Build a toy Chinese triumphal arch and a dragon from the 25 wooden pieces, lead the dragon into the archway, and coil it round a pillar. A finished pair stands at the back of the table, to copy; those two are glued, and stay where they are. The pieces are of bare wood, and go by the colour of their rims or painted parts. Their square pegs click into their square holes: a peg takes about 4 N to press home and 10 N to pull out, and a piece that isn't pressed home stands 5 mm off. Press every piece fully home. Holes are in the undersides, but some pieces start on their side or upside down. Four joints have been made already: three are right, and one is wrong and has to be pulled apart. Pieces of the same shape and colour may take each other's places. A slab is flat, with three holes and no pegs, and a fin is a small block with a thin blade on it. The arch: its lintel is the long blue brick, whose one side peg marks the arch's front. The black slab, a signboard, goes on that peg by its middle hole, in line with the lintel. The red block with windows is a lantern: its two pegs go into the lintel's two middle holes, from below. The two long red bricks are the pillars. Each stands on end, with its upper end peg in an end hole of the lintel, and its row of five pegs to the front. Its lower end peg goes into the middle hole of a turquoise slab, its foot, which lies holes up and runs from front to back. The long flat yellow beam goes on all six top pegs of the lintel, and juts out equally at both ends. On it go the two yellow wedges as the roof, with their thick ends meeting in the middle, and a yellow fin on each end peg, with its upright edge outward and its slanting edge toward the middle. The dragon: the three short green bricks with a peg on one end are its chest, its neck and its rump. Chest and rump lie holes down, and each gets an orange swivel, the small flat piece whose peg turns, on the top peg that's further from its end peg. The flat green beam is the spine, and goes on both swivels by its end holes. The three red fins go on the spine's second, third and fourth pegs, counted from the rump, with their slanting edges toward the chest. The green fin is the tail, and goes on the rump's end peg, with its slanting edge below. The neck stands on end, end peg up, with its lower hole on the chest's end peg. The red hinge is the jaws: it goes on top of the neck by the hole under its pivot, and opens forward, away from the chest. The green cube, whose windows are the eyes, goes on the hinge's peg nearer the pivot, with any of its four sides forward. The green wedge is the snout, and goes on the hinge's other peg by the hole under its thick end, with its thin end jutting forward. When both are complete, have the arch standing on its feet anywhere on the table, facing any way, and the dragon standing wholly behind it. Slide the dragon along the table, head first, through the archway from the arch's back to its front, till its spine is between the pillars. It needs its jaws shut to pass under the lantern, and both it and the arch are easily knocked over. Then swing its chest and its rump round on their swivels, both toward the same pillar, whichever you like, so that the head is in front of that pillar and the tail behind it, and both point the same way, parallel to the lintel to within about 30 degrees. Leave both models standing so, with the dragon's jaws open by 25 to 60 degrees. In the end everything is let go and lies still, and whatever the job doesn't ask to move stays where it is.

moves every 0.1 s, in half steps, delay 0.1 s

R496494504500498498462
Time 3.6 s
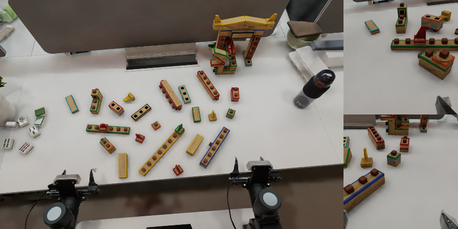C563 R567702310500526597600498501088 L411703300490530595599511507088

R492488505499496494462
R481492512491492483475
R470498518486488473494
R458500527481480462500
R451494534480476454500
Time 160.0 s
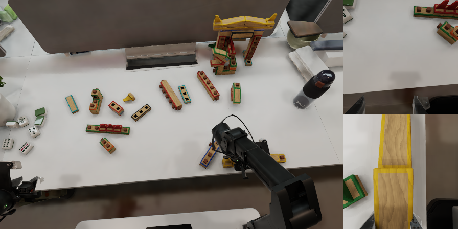C563 R569717313550586504507500400031 L388673287500577564600501499044

R498514502
R498510502
R498504502
hold
hold
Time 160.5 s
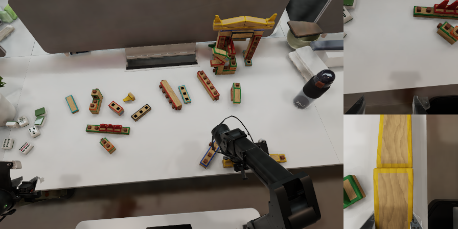C563 R569718313551586504507500400031 L388673287500577564600501499044

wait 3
R494510498500500504490
R493516493497500508490
R491522491495502510490
R487526487493502511490
R485532483491502513490
R482538480489502515490
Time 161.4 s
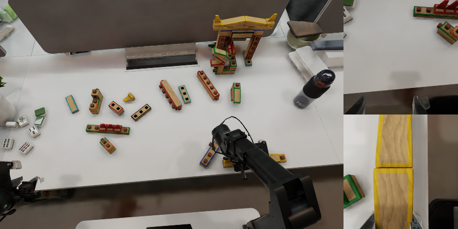C563 R569719313550587504507501400031 L388673287500577564600501499044

R482534480489502515490
R481528482489502515490
R489518487493502511490
R495510492495502508490
R498504496498500504490
R502498500500500500490
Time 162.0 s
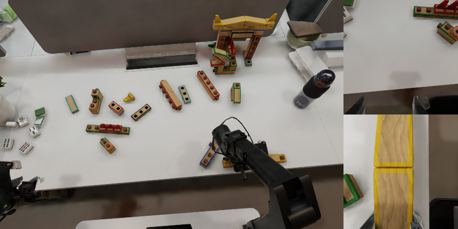C563 R569720313549587504507501400032 L388673287500577564600501499044

hold
hold
hold
hold
R500500498500500500514 L500500500500500500505
R500500498500500500514 L500500500500500500505
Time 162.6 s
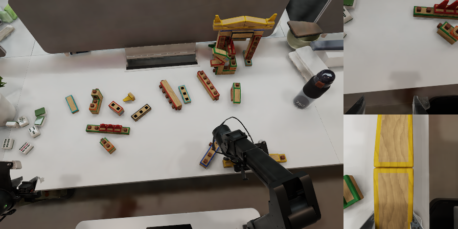C563 R570720313549587504507501400033 L388673287500577564600501499045

R500500500500500500510
hold
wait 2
R492480497 L509504517500502500500
R484462495500500502500 L517510532502506500500
R485430491496494506500 L533520563502512500500
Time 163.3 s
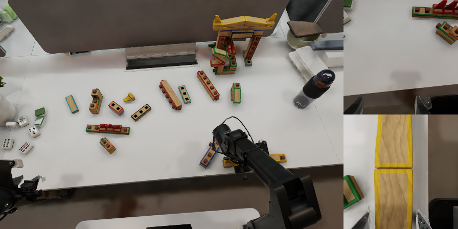C563 R569717313549587505507501400044 L390674290502577564600501496048

R489410487493488509500 L545528586502516500500
R495408484491482513500 L555534609502520500500
R500418482487480513500 L558538621504520500500
R499456486489486509500 L562538628506522501500
R497486490492492505500 L562536628506522501500
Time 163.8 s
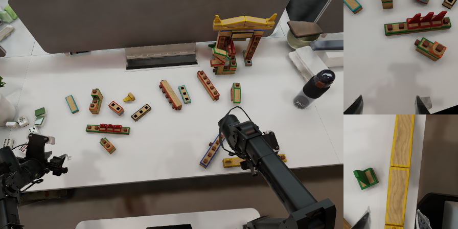C563 R568699312543590507517499402044 L403682312515577562597500477048

R495502492494498503500 L563534630508524501500
R494502496 L563530632508524501500
R494502498 L565528632510524501500
R494502498 L567530630510526501500
R494502498 L569530628510526499500
